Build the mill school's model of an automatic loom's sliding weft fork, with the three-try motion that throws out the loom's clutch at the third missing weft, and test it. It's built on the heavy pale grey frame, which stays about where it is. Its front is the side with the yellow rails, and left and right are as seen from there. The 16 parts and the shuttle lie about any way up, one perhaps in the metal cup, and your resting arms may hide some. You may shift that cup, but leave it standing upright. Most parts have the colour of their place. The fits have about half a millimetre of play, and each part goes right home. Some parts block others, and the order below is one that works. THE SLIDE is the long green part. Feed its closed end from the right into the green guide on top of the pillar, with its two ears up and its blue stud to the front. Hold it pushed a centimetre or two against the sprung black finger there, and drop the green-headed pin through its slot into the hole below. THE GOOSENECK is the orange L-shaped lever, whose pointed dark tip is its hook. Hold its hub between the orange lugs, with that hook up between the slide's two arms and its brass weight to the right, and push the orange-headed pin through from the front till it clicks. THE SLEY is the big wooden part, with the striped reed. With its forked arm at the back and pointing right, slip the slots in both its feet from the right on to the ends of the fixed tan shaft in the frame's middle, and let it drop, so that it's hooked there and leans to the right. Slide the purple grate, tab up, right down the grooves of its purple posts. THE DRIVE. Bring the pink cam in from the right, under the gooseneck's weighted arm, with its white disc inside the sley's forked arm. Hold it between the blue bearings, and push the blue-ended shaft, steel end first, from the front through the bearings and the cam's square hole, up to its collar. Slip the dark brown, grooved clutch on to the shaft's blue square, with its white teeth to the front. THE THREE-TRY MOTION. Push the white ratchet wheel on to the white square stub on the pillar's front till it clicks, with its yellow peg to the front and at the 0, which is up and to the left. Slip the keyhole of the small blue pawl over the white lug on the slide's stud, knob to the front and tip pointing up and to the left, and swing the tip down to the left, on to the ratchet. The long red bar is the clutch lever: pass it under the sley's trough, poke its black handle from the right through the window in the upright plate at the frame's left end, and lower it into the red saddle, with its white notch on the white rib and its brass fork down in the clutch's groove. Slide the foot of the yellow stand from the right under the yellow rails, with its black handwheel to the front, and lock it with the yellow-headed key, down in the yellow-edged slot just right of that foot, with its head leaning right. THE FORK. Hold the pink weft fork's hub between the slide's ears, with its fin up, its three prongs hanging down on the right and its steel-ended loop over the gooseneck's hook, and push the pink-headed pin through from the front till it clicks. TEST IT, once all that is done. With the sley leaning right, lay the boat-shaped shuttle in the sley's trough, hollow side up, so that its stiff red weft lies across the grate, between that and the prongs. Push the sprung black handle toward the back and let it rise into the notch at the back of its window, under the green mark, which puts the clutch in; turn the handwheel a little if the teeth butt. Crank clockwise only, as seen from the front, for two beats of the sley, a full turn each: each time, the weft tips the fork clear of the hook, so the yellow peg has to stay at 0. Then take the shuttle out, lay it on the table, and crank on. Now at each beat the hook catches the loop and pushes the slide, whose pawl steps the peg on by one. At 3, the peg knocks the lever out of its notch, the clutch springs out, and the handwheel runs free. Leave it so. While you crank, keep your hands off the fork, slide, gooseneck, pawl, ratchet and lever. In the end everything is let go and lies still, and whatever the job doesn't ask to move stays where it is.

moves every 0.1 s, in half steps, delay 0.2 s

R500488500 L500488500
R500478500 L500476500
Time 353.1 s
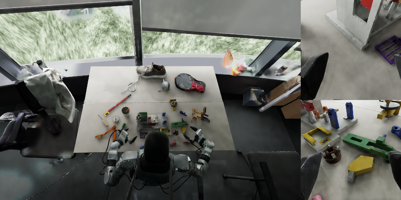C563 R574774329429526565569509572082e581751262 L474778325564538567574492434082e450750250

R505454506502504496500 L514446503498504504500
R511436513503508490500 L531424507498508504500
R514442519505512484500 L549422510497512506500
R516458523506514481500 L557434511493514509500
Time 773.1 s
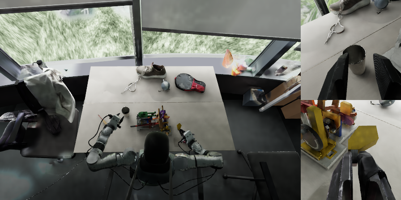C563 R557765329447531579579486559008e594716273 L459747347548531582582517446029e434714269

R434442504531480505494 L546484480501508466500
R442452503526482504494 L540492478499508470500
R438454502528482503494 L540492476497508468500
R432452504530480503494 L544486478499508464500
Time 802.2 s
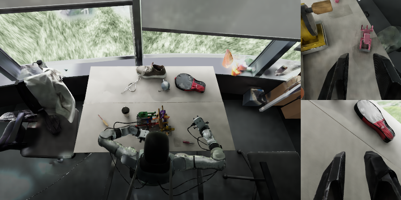C563 R586751347482544588580454539023e592704271 L512772310582549471466502406029e441727302

R516500501502508496500 L517508488498508500500
R514500499500508496500 L515506489498508500500
R514500499500508496500 L515506489498508500500
R514500499500508496500 L517504488500508498500
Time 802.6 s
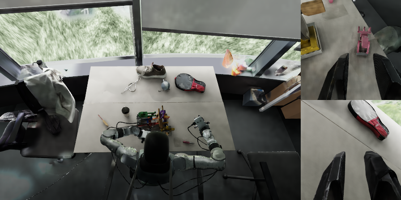C563 R588751348487543589581453535023e591704271 L515774308581549467462500407029e443729305

R512500501502506496500 L513502493500506498500
R510500501 L510500495
R508502499 L506498495
R506504499 L505496493
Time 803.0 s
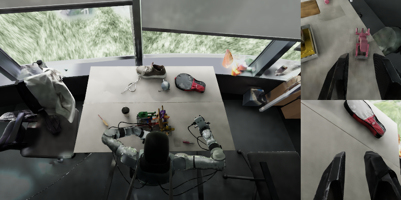C563 R589750348490542590582452532023e591703271 L516776308580549465460500408029e444731306

R506504499 L505496493
R506504497 L505496493
R504504498 L504496496
R502502500 L504496498
hold
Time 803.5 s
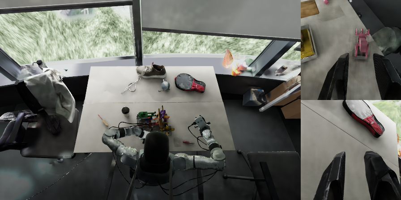C563 R590751348491543590582452531023e591703271 L517775307580548464459500409029e445731306

hold
hold
hold
L512508495
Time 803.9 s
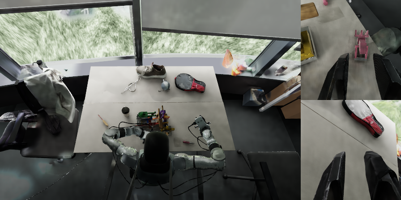C563 R590750348491543590581451531023e591703271 L517775307580548464459500409029e445731306

L521512490
L517512490
L513514493
L513514493
L513514493
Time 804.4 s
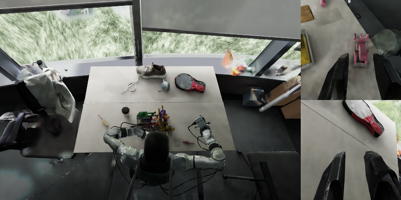C563 R590751348491543590581451531023e591704271 L520776306580548463458500409029e447732307

L510514495
L508512497
L508510497
L508512495
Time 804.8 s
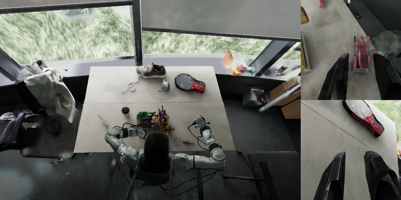C563 R590751348491543590581451531023e591704271 L523778304580548463458500409029e448734308

L508510495
L504508498
L500506500
L498504500
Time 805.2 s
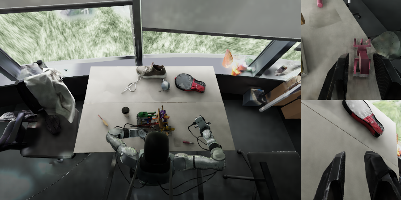C563 R590751348491543590581451531023e591704271 L524779304579548463458500409029e449735309

L498504500
hold
hold
hold
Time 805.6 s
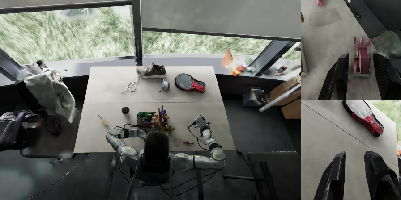C563 R590751348491543590581451531023e591704271 L524780304579549464458500409029e450736309

hold
L500500498500502500470
L500500500500502500470
L500498500500500500485
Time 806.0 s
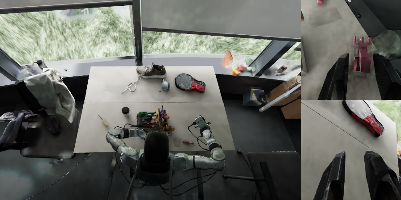C563 R590751348491543590581451531023e591704271 L524780304579549464459500409022e450736308

L500498500502500500492
L500498500502500500492
L500500500500500502492
hold
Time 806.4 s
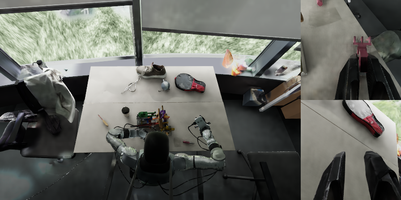C563 R590751348491543590581451531023e591704271 L524780303579548463458500409009e450736308

hold
hold
hold
L500486500
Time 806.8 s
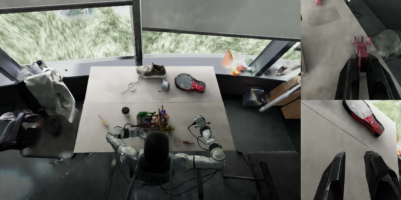C563 R590751348491543590581451531023e591704271 L524780304579549463458500409009e449735309

L500472500
L497438514501496506492
L495412531501490510492
L490398545499486516492
L490396547496484520492
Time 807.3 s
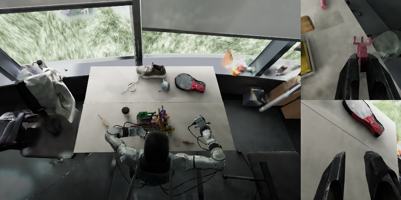C563 R590751348491543590581451531023e591704271 L523771308578554468461502408009e448728310

L489400557496480522492
L486406562496478524492
L482416572496476526492
L480420584499472528492e527450514
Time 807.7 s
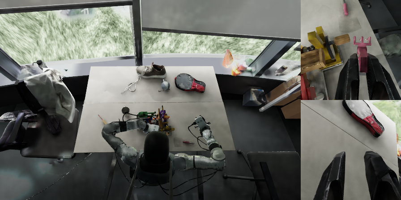C563 R590751348491543590581451531023e591704271 L521753317573564476469499405009e448714311

L482436586498472526492e534464517
L484448584500474524492
L483460580504476522492
L481474582506476524492
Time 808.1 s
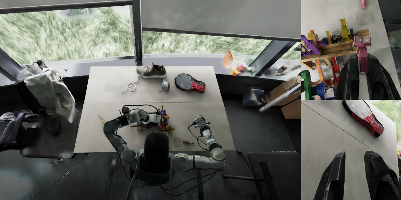C563 R590751348491543590581451531023e591704271 L519741330563576485483494402009e453705313

L481488578504476522492
L482494572504478520492
L483494560505482514492
L488500547505486512492
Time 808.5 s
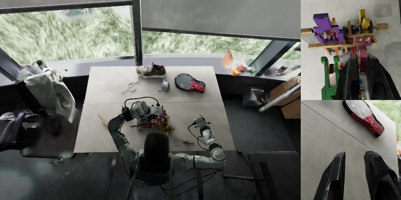C563 R590751348491543590581451531023e591704271 L517739342553584492494495400009e460701316

L492504539505488508492
L495504533505490506492
L495502529505492506492
L494502527505494506492
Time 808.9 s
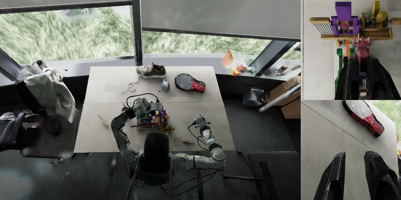C563 R590751348491543590581451531023e591704271 L515740348548588496500496400009e463701317

L494502527504494504492
L496500526506494503492
L498500522504494504492
L497498516504496502492
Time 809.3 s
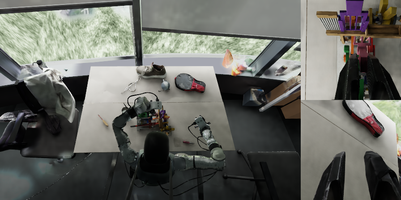C563 R590751348491543590581451531023e591704271 L514742351545589498503496400009e465701318

L497494514
L499494510
L499494510
L499494510
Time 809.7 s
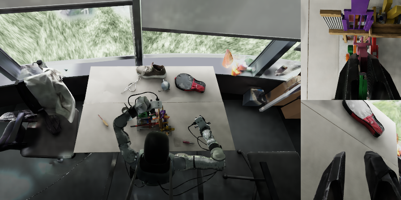C563 R590751348491543590581451531023e591704271 L514743351544590499504497400009e466701318

L499494508
L499494508
L500494504
L502496504
L502496502
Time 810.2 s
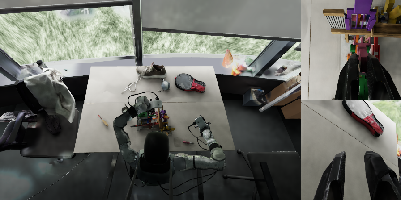C563 R590751348491543590581451531023e591704271 L514742353544590500505498400009e466701318

hold
hold
hold
L502504500
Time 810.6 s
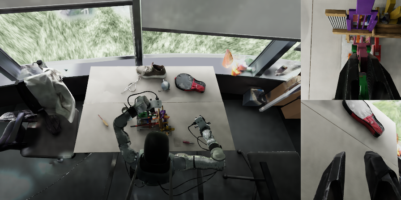C563 R590751348491543590581451531023e591704271 L514742353544590500505498400009e466701318

L502508502
L502510502
L502514500500502500492
L500516500
L500516500
L498514500
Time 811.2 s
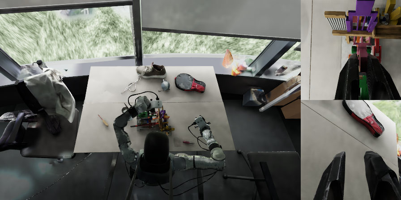C563 R590751348491543590581451531023e591704271 L515743353545589500504499400009e466702319

L498514498
L500514498
L500512498
L498512500
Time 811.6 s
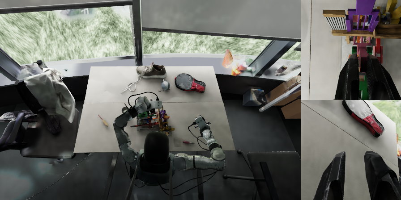C563 R590751348491543590581451531023e591704271 L515745353545590500503499400009e466703319

L500514498
L500514498
L500512498
L500510498
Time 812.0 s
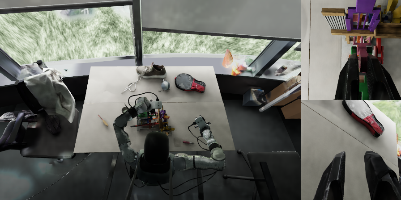C563 R590751348491543590581451531023e591704271 L515746353544590500503499400009e466703319

L500508498
L500506498
L500506498
L500506498
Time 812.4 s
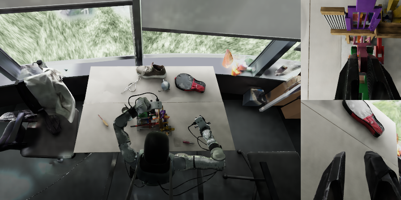C563 R590751348491543590581451531023e591704271 L515747353544590500503499400009e466704319

L500504498
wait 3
R495506490492496497500
R490514481485490493500
R483524469475484486512
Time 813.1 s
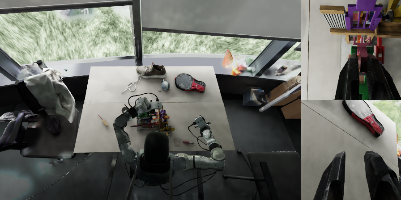C563 R590751348491544590581451532023e591703270 L514747353544590500504499400009e466704319

R478530462470480483512
R476532458466478481507
R476532456464476481500
R478532456464476481500
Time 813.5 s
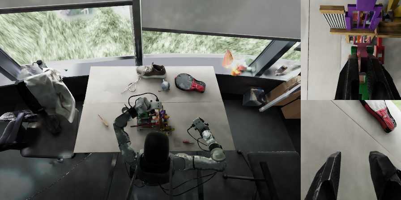C563 R586755342486559580572451549035e590700270 L515747353544590500504499400009e466704319

R478532454464476479500
R478530454466476479500
R480530454466476479500
R480532454464476479500
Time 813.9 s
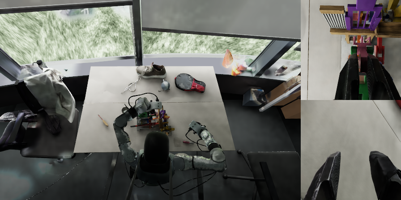C563 R582761334483576563558456569035e589698269 L515747353544590500504499400009e466704319

R482530455464476479500
R480530456464476479500
R480530454466478479500
R480530454466478479500
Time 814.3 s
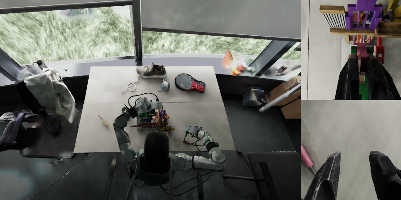C563 R578766326484589543542467584035e589699270 L515747353544590500504499400009e466704319

R482530453466476479500
R484530457466476479500
R489526463470480481500
R493518472480484484500
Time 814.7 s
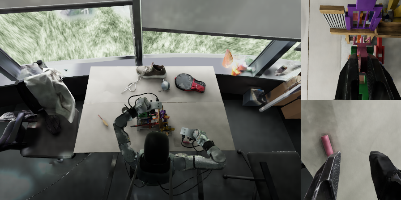C563 R574773318489597521527483595035e591704272 L515747353544590500504499400009e466704319

R498516480487488485500
R497516484489490489500
R497518484489492491500
R499516486489494493500
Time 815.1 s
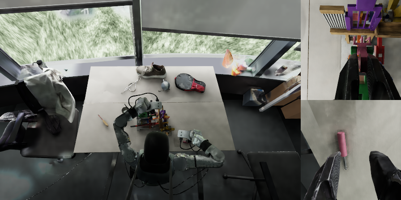C563 R572776315495599510518491598035e593711275 L515747353544590500504499400009e466704319

R497514486491492493500
R497514488491492495500
R497514488493492495500
R495510490493494495500
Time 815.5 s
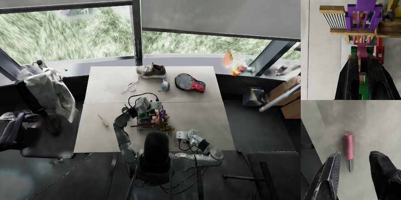C563 R572779313499600504514496599035e593715277 L515747353544590500504499400009e466704319

R497506494496496496500
R498502496
hold
hold
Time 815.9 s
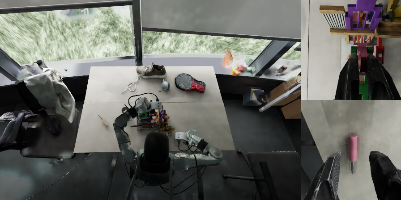C563 R571780312500600502513498599035e593716278 L515747353544590500504499400009e466704319

hold
hold
hold
hold
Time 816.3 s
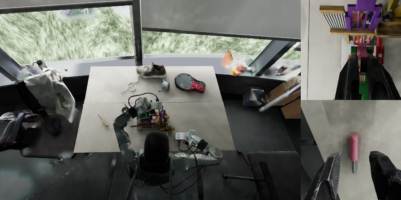C563 R571780311501600501512499599035e593717278 L515747353544590500504499400009e466704319

hold
R500514500502498500500
R502526502
R502526500
R504524500
R504522500
